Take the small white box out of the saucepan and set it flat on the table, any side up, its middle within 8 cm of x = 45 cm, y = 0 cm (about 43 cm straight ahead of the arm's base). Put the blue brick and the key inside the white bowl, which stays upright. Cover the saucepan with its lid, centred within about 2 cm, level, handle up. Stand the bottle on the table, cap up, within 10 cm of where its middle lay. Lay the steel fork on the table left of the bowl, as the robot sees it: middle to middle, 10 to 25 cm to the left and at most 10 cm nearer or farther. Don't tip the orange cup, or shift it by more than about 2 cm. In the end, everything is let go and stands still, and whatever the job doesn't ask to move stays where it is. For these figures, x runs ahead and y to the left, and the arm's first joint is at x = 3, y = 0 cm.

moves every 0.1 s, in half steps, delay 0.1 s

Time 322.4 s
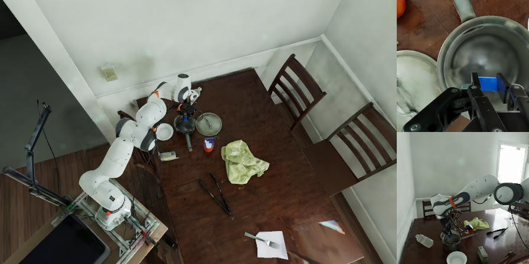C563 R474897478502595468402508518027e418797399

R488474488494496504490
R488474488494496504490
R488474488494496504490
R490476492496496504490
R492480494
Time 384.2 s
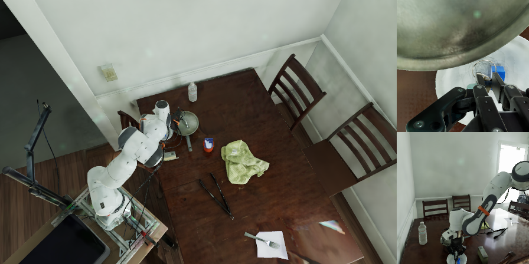C563 R436916464494600500486499401024e430778373

R494514522
R492486514
R492458508
R488406494498510498500
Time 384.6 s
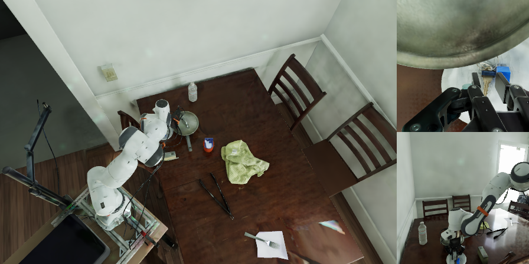C563 R436916467494600501487500401027e430777373

R488356482498520494500
R507326444494536490500
R524316404492548484500
R553350359488564486500
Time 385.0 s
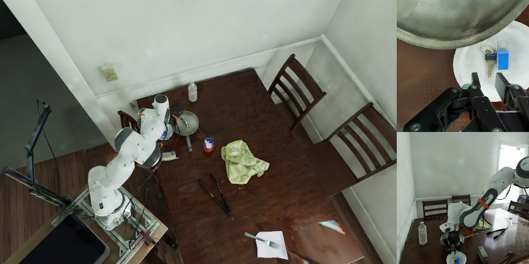C563 R436898468493600504472502404027e425769367

R575390327488578488500
R591432310488582490500e367400424
R597458310490584494500
R597468320492582494500
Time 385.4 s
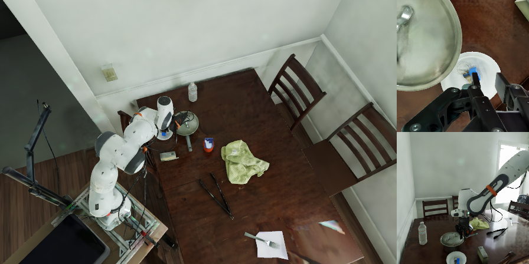C563 R451885446496600502436499423027e413755355

R597472328494582494500
R597472334496582494500
R595472338496582494500
R593474342496582494500
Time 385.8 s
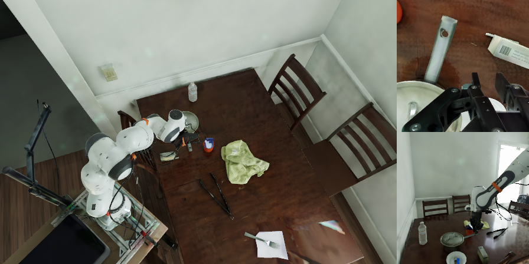C563 R468882422497600501410498457027e405750349

R593478346496582494500
R593482350496582496505
R593484354498582496505
R593488358498580498500
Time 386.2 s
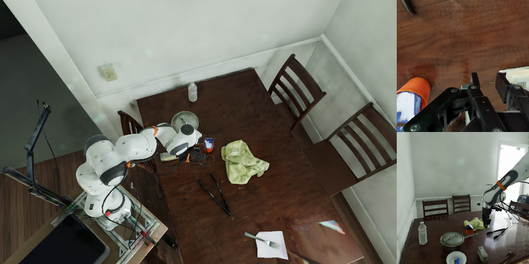C563 R485881399499600500400499498032e404749345

R598488364500580498500
R604492368502576496500
R610498372502574496500
R614506374504572496500
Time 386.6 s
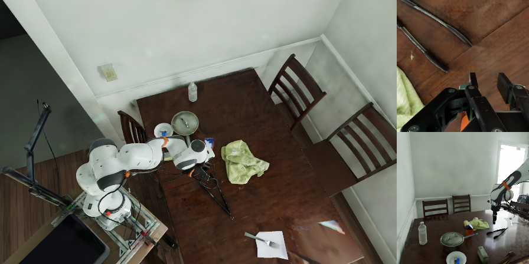C563 R501880376502600500408502538032e408750340

R616512376504570496500e563528469
R620516378506570496500e569534469
R622518380504570496500
R624520386506570496500
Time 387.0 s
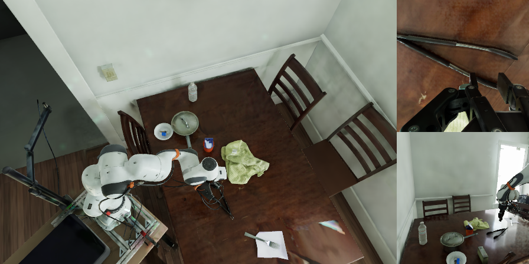C563 R518882354505600500428503570032e416754334

R626522388504570494500
R628524386504570494500
R630524384504570494500
R632524382504570494500
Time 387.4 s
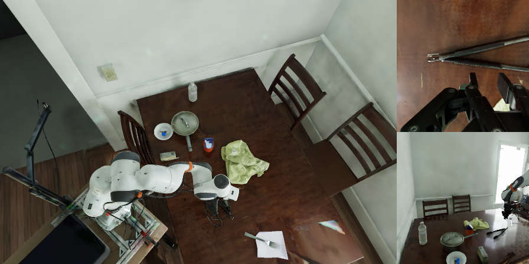C563 R535885334508600499459504591032e427761329

R634524382506570496500
R634524382506570496505
R632524382508570498505
R626530392508568498500
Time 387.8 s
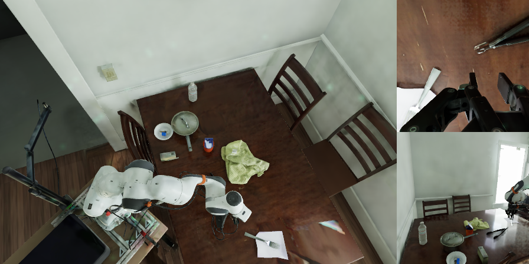C563 R553889312513599496495505600037e438773324

R620538400508564498500
R605544422508556498500
R591546438508548498500
R569538463508536500500
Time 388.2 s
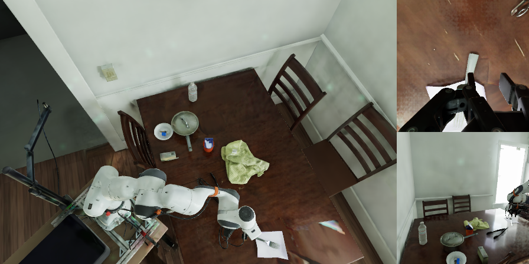C563 R567895296514599493525503597037e447787321

R554526477508526500500
R536510493508516502500
R522498502506508502500
R512490506506504502500
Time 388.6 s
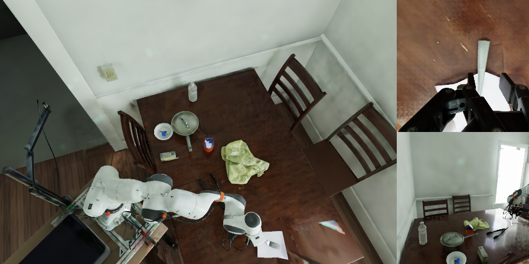C563 R573900292514599492535502594037e452797319

R506488508506504502500
R502488508506504504500
R500490508506502504500
R502492506506502502500
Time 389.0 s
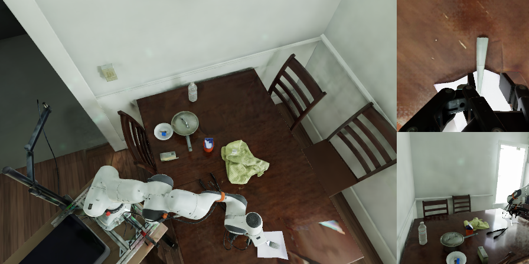C563 R573899293513599493536502593037e452798319

R502496504
hold
hold
hold
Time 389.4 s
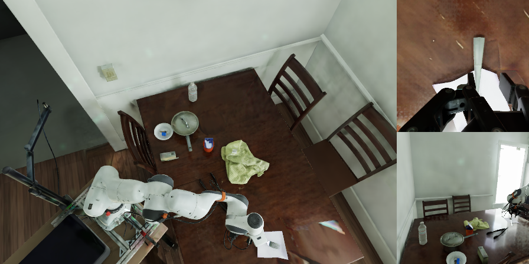C563 R574898293513599495537500593037e452799319

hold
hold
hold
hold
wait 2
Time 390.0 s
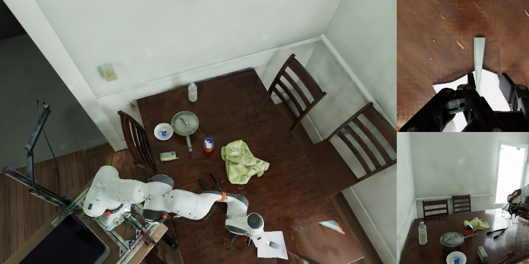C563 R574899293513599495536500593037e452799319

hold
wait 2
R504522500
R508546498500498500500
R516576494
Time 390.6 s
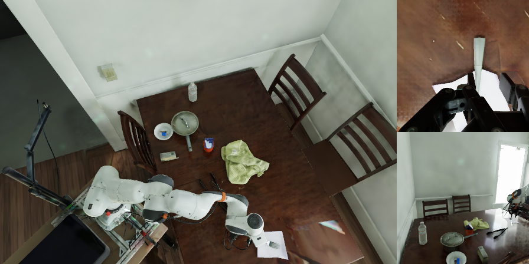C563 R573900293512599495536500593037e453801319

R524598492
R528598491
R530588491
R530570491
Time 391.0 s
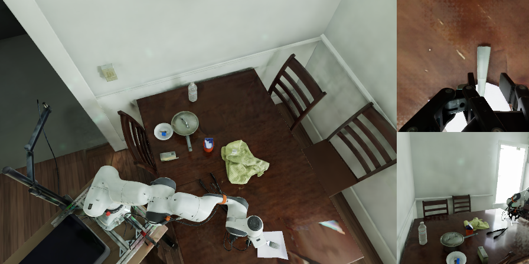C563 R574913293510599496535500594037e455810318

R528554491498498494500
R526536494498498494500
R522526496
R518518498
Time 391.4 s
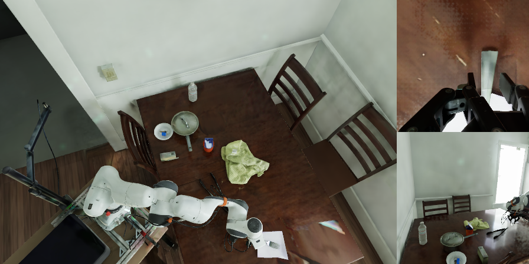C563 R576920292511599496535500594037e456818318

R516514498
R514510498
R512508498
R508506498
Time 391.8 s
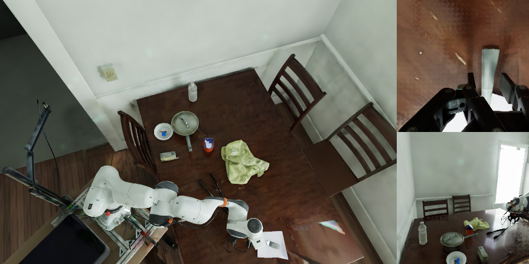C563 R577921292512599496535500594037e456821318

R506506500
R506504500498498498462
R506504500498498498462
R506504500498500500465
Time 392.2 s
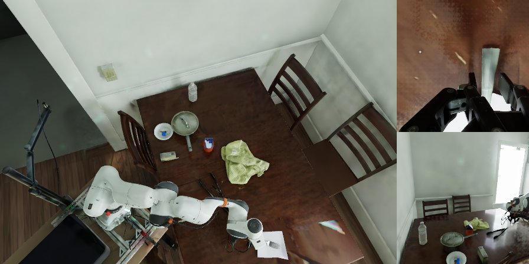C563 R577922292512599496535500594025e456822318

R504504500498500500475
R502502500498500500484
R498504500498500500493
R496480500
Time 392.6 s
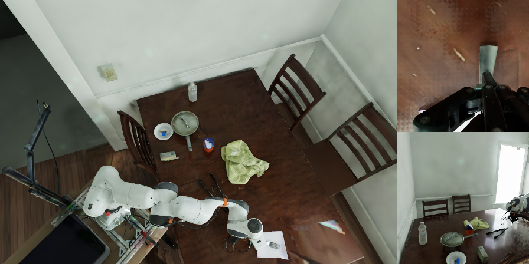C563 R578922292513599496535500594000e456822318

R494456500
R486420504
R476388510
R458384521
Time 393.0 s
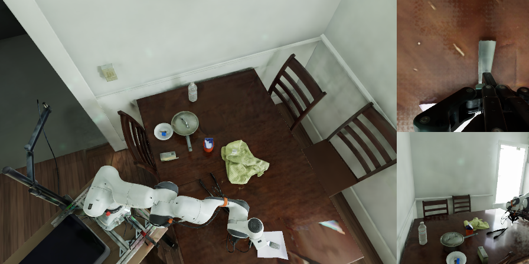C563 R580916292515599495534499594000e456818318

R443392529
R437422531500500506500
R435448529500502506500
R444470521
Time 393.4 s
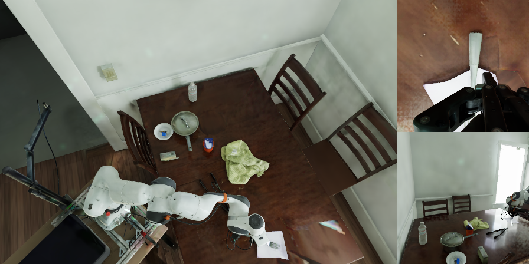C563 R577903295514599496533500594000e454806319

R454484513
R464488507
R470488503
R474486502
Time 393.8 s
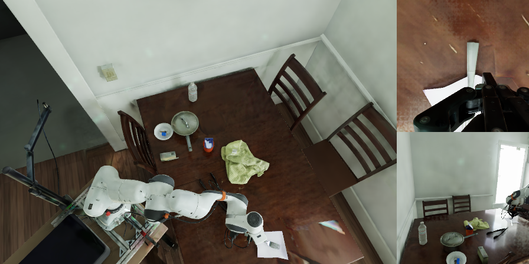C563 R575903296514599496533500594000e453801320

R472488503
R470498503
R468512503500502506500
R472526503500500506500
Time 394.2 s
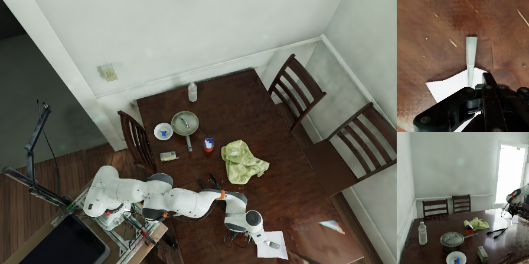C563 R574898296515599495535500594000e452797320

R480530500
R490522500
R498510498
R506502496
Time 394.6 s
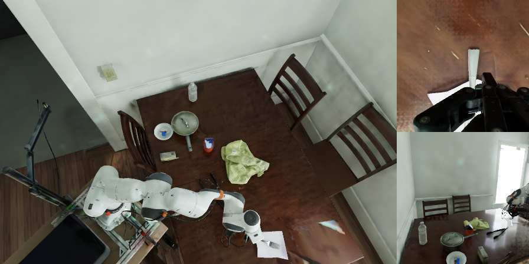C563 R570902297512599495535500594000e451795320

R508498496
R508498496
R508498498
R508498498
R508498498
R506500500
R504502500
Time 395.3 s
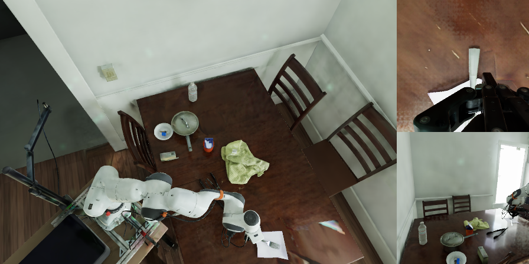C563 R571901297513599495535500594000e451795320

R502504500
R502504500
R502506500
R500506500
R500504500
hold
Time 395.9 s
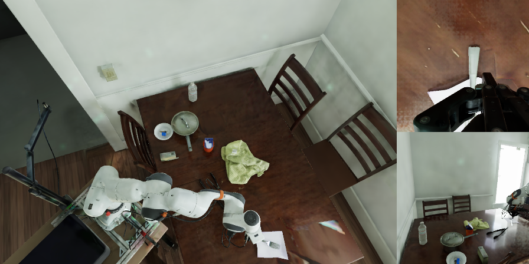C563 R571901296513599495535500594000e451796320

hold
hold
hold
hold
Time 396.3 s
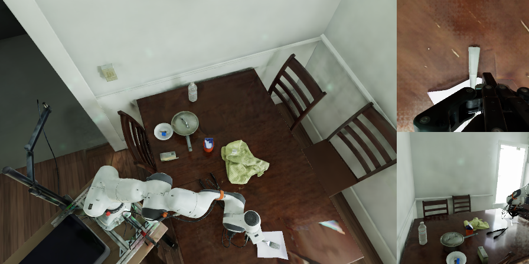C563 R571901296513599495535500594000e452796320

hold
hold
R510520490500500500518
R520538480500502500518
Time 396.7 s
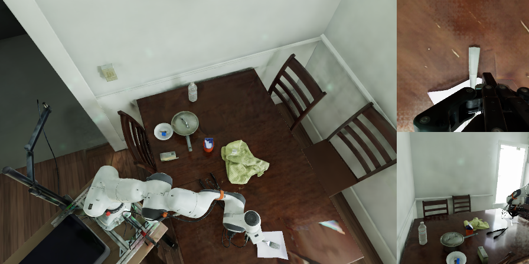C563 R571901296513599495535500594003e452798320

R529564471500502500533
R537586467502502500524
R538586473502502498516
R534578479502500498507
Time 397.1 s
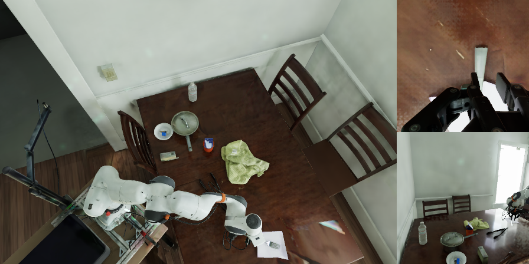C563 R574911292511599495536501593036e454807319

R530562489
R526548496
R522532498
R518520500
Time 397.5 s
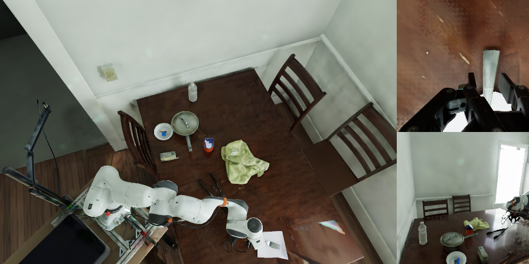C563 R576920291511599495535501594036e456818317

R514514502
R512510502
R510506504
R508504504
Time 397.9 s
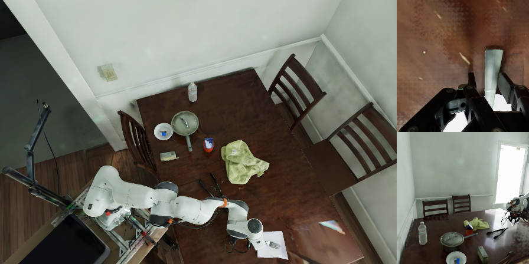C563 R577922290512599494535501594036e456822317

R508502504
R506500504
R506500504
R504500506
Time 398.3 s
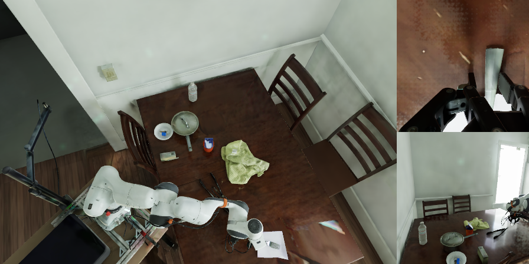C563 R577922290512599494535501594036e456823317

R504500506
R502500506
R502500504
R502500504
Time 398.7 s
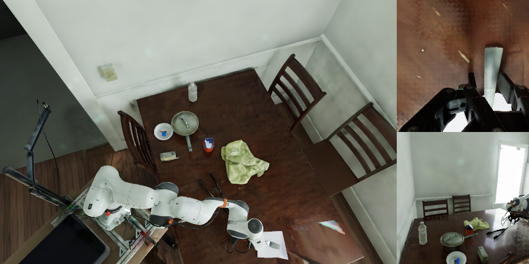C563 R577922291512599495535501594036e456824317

hold
hold
hold
hold
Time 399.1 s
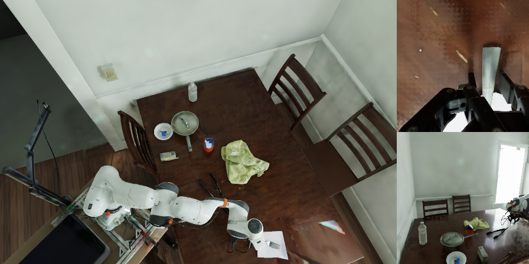C563 R578922291512599495535500594036e456824317

hold
R500502500
R500504498
R500506498
R500506500
R500506500
R500506500
R500506500
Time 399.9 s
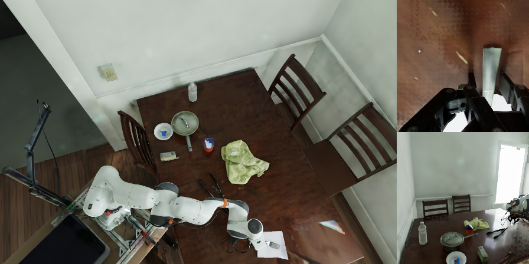C563 R578923291512599495535500594036e456825317

R498506500
R500500500
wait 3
R500498500500500500464
R500498500500500500464
